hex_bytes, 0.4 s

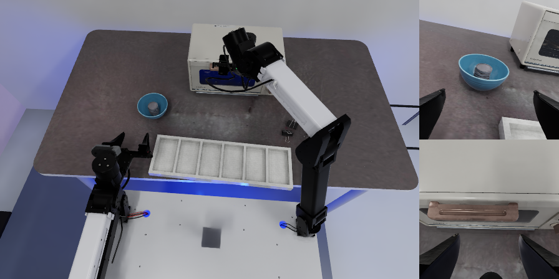R 103 610 619, -1 73 68, 100 4 -4, 59. L -240 738 426, 20 17 96, 96 -21 -16, 88. Camera 857, 1 87 49, 100 -2 0

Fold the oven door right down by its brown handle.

89878C81D7DB7B57EE570800800800800800800000
